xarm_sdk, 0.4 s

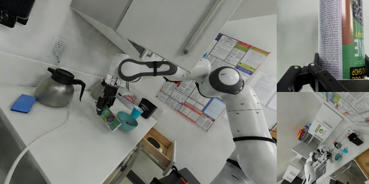R 566 314 82, -19 -10 -98, -52 85 1, 66. Camera 73 659 381, 70 -70 -15, -54 -65 53
arm.set_servo_cartesian([566.0, 314.0, 82.2, 179.5, -12.3, -148.4])
arm.set_gripper_position(637)

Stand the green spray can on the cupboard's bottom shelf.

arm.set_servo_cartesian([550.8, 302.8, 114.2, 180.7, 10.4, -144.9])
arm.set_gripper_position(246)
